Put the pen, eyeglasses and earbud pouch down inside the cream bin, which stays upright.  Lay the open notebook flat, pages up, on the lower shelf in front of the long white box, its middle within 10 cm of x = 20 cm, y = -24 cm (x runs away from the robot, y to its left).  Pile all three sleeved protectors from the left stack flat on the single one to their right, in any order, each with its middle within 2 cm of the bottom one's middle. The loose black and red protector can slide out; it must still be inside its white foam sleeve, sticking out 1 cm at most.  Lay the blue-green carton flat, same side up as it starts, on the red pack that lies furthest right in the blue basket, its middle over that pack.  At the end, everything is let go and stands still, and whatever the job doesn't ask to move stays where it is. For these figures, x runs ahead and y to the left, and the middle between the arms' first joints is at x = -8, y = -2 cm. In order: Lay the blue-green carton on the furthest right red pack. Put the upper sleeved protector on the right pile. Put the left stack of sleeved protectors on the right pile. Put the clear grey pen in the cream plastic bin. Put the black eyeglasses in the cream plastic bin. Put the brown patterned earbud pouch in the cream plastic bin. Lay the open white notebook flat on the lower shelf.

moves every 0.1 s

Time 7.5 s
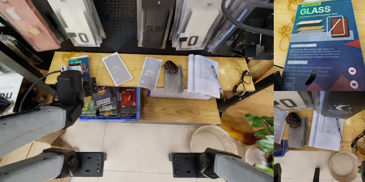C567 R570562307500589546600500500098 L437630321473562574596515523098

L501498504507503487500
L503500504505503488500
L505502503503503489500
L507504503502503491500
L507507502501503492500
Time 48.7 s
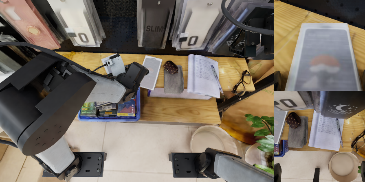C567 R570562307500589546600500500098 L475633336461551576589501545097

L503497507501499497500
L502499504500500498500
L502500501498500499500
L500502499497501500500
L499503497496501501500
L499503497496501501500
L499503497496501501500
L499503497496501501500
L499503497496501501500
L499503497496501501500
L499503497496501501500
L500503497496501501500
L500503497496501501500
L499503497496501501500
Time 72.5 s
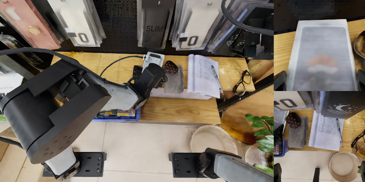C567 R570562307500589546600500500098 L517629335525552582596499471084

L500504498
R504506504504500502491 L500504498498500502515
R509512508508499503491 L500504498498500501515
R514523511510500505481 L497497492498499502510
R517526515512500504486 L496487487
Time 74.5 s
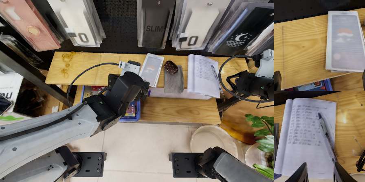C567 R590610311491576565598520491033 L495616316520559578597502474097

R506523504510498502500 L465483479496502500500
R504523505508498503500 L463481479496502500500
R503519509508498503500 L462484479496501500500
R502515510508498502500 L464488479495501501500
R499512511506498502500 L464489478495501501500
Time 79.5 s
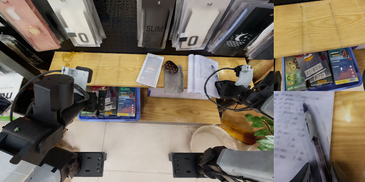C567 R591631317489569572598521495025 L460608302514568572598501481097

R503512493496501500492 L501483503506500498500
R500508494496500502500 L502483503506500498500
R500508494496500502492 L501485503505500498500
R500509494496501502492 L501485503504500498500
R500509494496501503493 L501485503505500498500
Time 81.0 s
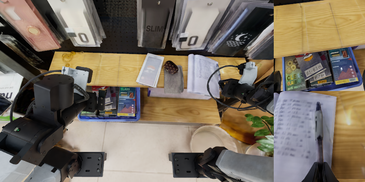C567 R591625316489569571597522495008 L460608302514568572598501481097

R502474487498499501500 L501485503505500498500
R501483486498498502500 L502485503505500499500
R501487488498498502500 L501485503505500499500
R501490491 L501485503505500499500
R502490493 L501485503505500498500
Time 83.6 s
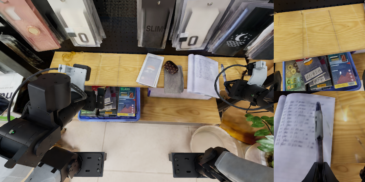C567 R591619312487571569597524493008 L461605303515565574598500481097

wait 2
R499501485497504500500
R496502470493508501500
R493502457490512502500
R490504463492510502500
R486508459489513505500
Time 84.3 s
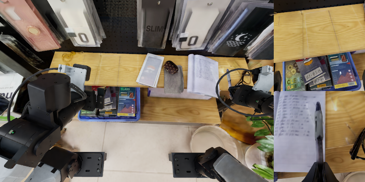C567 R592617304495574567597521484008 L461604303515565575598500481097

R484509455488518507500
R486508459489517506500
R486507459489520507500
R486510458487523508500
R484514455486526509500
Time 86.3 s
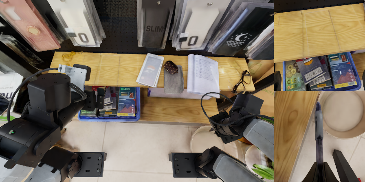C567 R587649271524597508530500405008 L461605303515565574598500481097

R509532483500533493500
R513532483501534492500
R517534484502534491500
R520535486503533491500
R526535492506533489500
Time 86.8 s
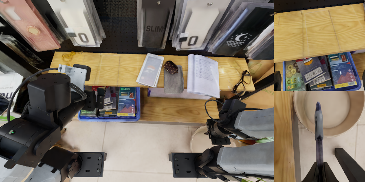C567 R590664265526596493494494400008 L461605303515565574598500481097

R531533500508532487500
R527520505508523488500
R529520508509522487500
R528524503507523487500
R519522494503520491500
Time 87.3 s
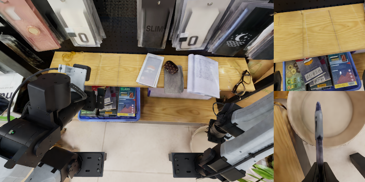C567 R598677266530595490466501406008 L461605303515565574598500481097

R519523492502521491500
R522524493503522490500
R518522491501520492500
R516525487501521492500
R517526486500522492500
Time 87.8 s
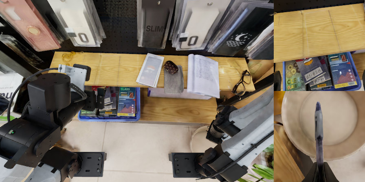C567 R605688265533593486446507416008 L461605303515565574598500481097

R513524485499519493500
R513526484498520493500
R513528484498521493500
R509526481497520495500
R506528477495521496500
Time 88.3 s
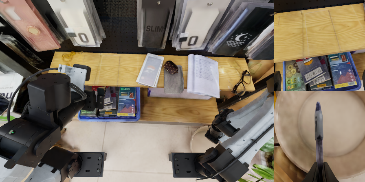C567 R613701265534592481429512431008 L461605303515565574598500481098

R503529474493521497500
R496530469491520500500
R496532468490520500500
R497533470490521500500
R493530470490519500500
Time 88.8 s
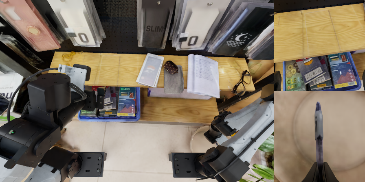C567 R619716263532591473416515448008 L461605303515565574598500481098

R494530471491518500500
R494531472491518499500
R491530470490516500500
R491532472491515500500
R489532472491513501500
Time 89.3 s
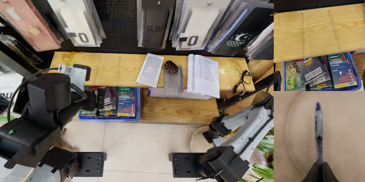C567 R623730261531590468409519464008 L461605303515565574598500481098

R487526473491511502500
R483519473490508503500
R481513475490506503500
R486507483494504502500
R489503489496503502500
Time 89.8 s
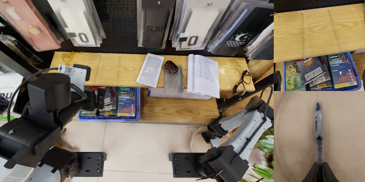C567 R624738260530589466407519470008 L461605303515565574598500481098

R491499493498502501500
R493499496499502501500
R493499497500501501500
R494498500501501501500
R495498502502501500500
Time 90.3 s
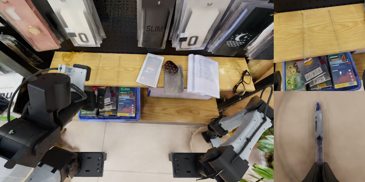C567 R625738261530589467407520470008 L461605303515565574598500481098

R496498503502501500500
R498498504503501500500
R497497503
R497497502
R496497501
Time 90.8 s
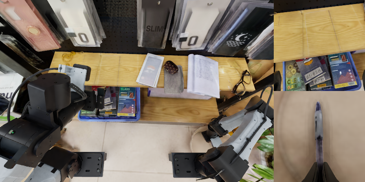C567 R626738262531590469407522471008 L461605303515565574598500481098

R497497500
R497497500
R496497500
R496497501
R496497501
R496497500
R496497500
R496497500
R496497500
R496497500
R497497499
R497497500
R498497500
R498497500
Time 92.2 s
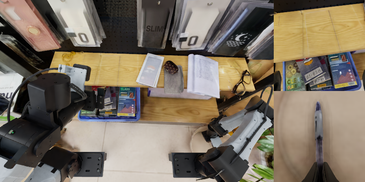C567 R626738262531590469407522472008 L461605303515565574598500481098

R498497500
R498497500
R498497500
R498497500
R499498500
R501498501
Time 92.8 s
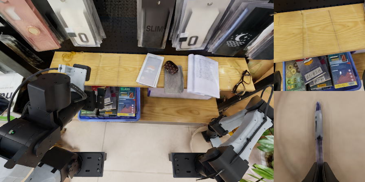C567 R625738262530591470406522473008 L461605303515565574598500481098

R501498500
hold
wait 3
R501499500499499500525
R501499500499499500525
R501499500499499500515
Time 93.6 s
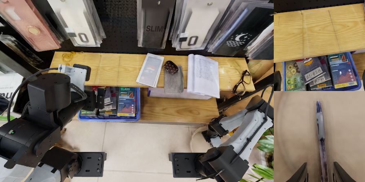C567 R625738263530591470406522473032 L461605303515565574598500481098

hold
hold
hold
R501489503499498498500
R502479507500496497500
R499470510501494497500
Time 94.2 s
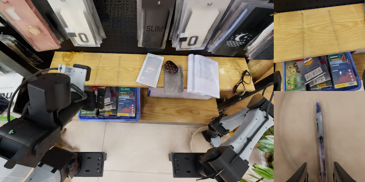C567 R624734263530591470407521471032 L461605303515565574598500481098

R499467512502492497500
R495467509503490499500
R490467506504488501500
R483460502504484503500
R478452502503480504500
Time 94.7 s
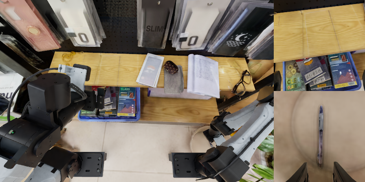C567 R618717263531592475410520460032 L461605303515565574598500481098

R476445502503476504506
R477442503503473504506
R478443503503471504506
R477446502503470504500
R474451500501469505500
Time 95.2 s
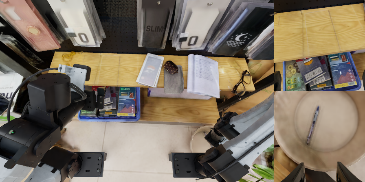C567 R607692260531594485426514435040 L461605303515565574598500481098

R470455497499469507500
R469458497497469508506
R468460497495469508506
R469463500493469507507
R470466502492469506500
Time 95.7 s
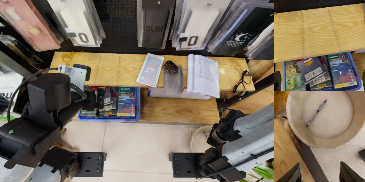C567 R598672263533594496455512412048 L461605303515565574598500481098

R481471512490472500507
R492474518489475495505
R498479521488477492509
R508479526490480489507
R511484522493485490500
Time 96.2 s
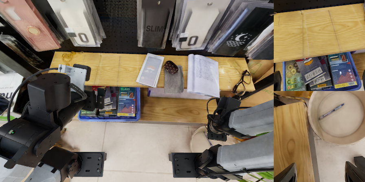C567 R594662274539592503487509401060 L461605303515565574598500481098

R513476519494484489506
R513467517495481488506
R514454518498476489508
R513448517500474491505
R510448512499472493500
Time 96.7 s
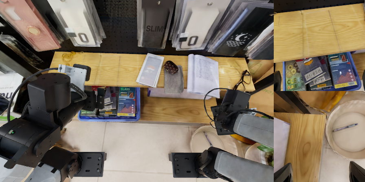C567 R597646281549585518513513402070 L461605303515565574598500481098

R506452510498471495500
R505456513496469496500
R507455519497468496500
R510458526498467495500
R511460532500466495500
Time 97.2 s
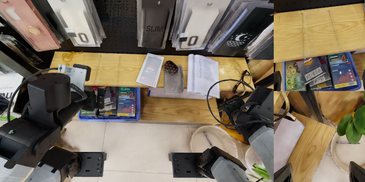C567 R601629284547582533544510411070 L461604303515565574598500481098

R514466540502468494500
R517468546505470493500
R515474542505476494500
R519473544508479493500
R522470546511481492500
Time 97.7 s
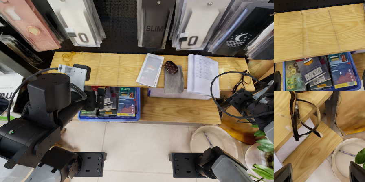C567 R604624293538582543568507427070 L461604303515565574598500481098

R523470545512484491500
R522474543512486492500
R521478540511488492500
R521481537510490493500
R520482534510493494500
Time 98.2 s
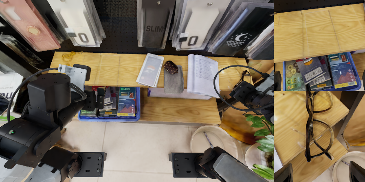C567 R607622301535579551577507436070 L461604303515565574598500481098

R519482531510494494500
R517482527509496495500
R515483521508497495500
R513484517507499496500
R512486513506500497500
R511487512505501497500
R511487512505501497500
R511487512505501497500
R511487512505500497500
R511487512506500497500
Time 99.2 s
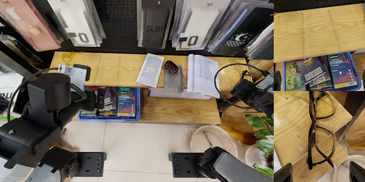C567 R608622304534578552578507438070 L461604303515565574598500481098

R510488512505500497500
R510489511505500497500
R510488511505500497500
R510488511505500497500
R510488511505500497500
R510489511505500497500
R510489511505500497500
R510490510505500497500
R509491509504500498500
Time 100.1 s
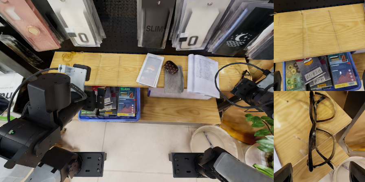C567 R609621304535578553578507438070 L461604303515565574598500481098

R508491509504500498500
R508492509504500498500
R507493508504500498500
R507493508504500498500
R507493508504500498500
R507493508503500498500
R507493508503500498500
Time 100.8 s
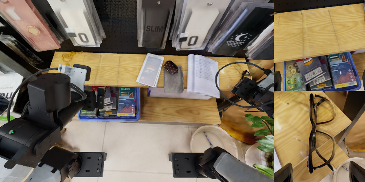C567 R609621305535577553578507438070 L461604303515565574598500481098

R507494507503500499500
R506495506503500499500
R505496506
R505496506
R504496506
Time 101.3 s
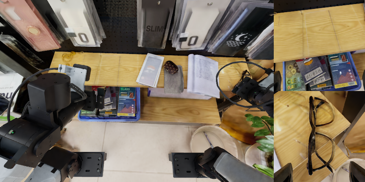C567 R610620305536576554578507438070 L461604303515565574598500481098

R504496506
R504496506
R504496506
R504496506
R504496506
R504496505
R502497504
R501498502
R500500502
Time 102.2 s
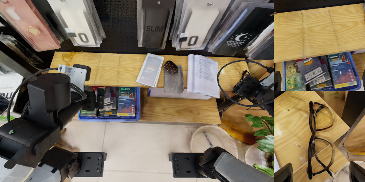C567 R611619306537575555578507438070 L461604303515565574598500481098

hold
hold
hold
hold
R500508505
R501517509501501500500
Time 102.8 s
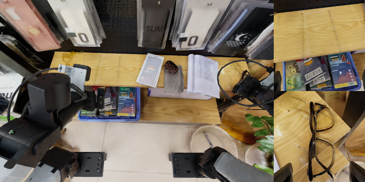C567 R611620307536575555578508438070 L461604303515565574598500481098

R503523510
R503525508501502499500
R502524505500503499500
R500525503499503499500
R500522501498502499500
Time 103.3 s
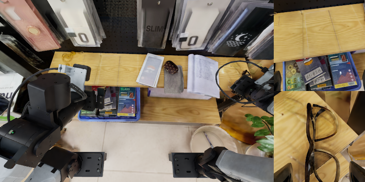C567 R614627312537574556577509437070 L461604303515565574598500481098

R499520500498502499500
R499520497498502499500
R498520496497502499500
R496521493497502499500
R494521490497502500500
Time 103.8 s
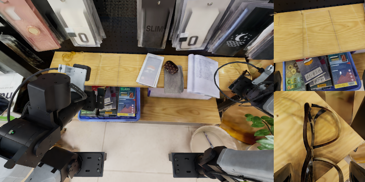C567 R616631314537573557577510437070 L461604303515565574598500481098

R492516489496501500500
R492510490496500501500
R493508491496500501495
R493508491496500501495
R493508491496501501492
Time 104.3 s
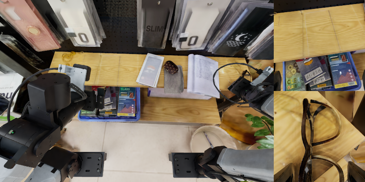C567 R616632313537573557577510437065 L461604303515565574598500481098

R494508491496501501492
R494508490496501501492
R494508490496501501492
R493508491496501501492
R493508491496501501492
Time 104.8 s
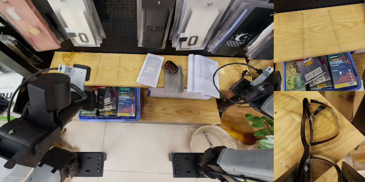C567 R616632313537573557577510437050 L461604303515565574598500481098

R494508491496501501492
R494508490496501501492
R494508490496501501495
R493508491496501501495
R492495491496500501506
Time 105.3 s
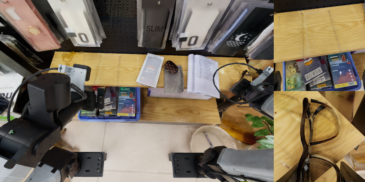C567 R616632313537573557577510437048 L461604303515565574598500481098

R491482492496500501500
R485481485495500501500
R483482482495501501500
R480491478494501502500
R479500477493501503500
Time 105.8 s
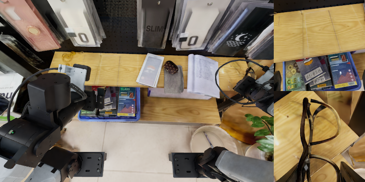C567 R613624311537572558578510438048 L461604303515565574598500481098

R480504476493501503500
R483509479493502503500
R484511479493502503500
R485511480494502503500
R488509483495502502500
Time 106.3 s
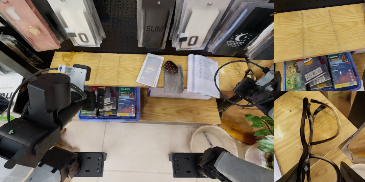C567 R610622308536574557578510438048 L461604303515565574598500481098

R492507488496502501500
R496506491497501500500
R496506492497501500500
R496506492497501500500
R496506492497501500500
R496506492497501500500
R496506492497501500500
R496506492497501500500
R496506492497501499500
R496506492497501500500
R497506493
R497504494
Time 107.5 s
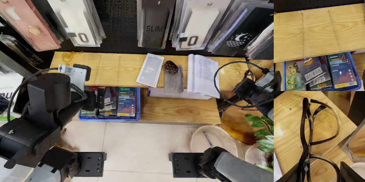C567 R610623308536574557578510438048 L461604303515565574598500481098

R497504494
R497504494
R497504494
R497504494
R497503494
R498502496
R498502498
R498502498
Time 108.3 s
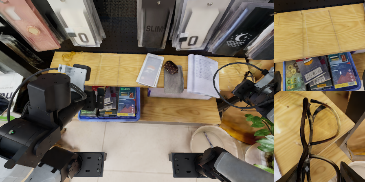C567 R609623307537575555577509437048 L461604303515565574598500481098

R498502499
R498502499
R498502499
R498502499
R498502499
R498502499
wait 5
R496502486498502501500
R491505472496503502500
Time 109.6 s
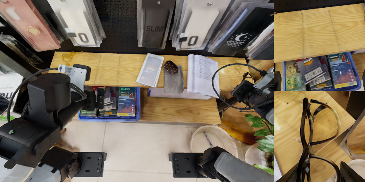C567 R608624305536576554577508437048 L461604303515565574598500481098

R491505471496504503500
R490505466496509502500
R491505461495516501500
R492505463496516500500
R492511463495520501500
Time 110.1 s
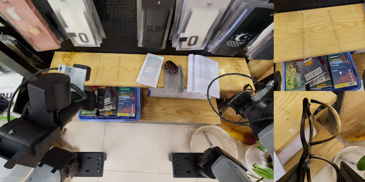C567 R603624292543577548569507428048 L461604303515565574598500481098

R489519463493522502500
R490519469493519502500
R495526474493520502500
R500532479494520501500
R500536482494519501500
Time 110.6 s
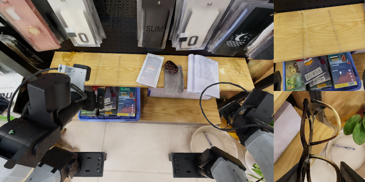C567 R598634283548582531553501415048 L461604303515565574598500481098

R501537484495518501500
R503533488497517499500
R503533490498516499500
R504525494499513498500
R502525493500514497500
